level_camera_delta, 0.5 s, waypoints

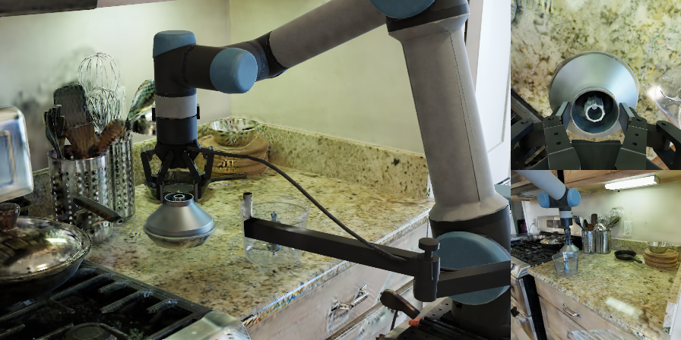R -144 485 1384, 0 100 0, 99 0 12, 53. Camera 620, 0 30 95, 100 0 0

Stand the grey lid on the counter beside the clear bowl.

R500538499499500500460
